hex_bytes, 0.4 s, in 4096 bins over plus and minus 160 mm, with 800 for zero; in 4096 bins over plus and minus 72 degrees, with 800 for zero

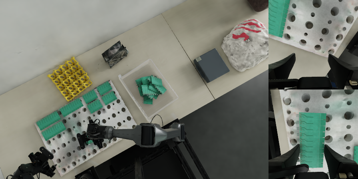R -214 1014 -108, -12 98 -17, -41 11 91, 59. L -467 984 -245, 1 100 -1, 78 -2 -63, 82. Camera 1111, 0 99 15, 100 0 0

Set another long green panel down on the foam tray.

98669F9D67FB7F878381E8008008008008008002A9
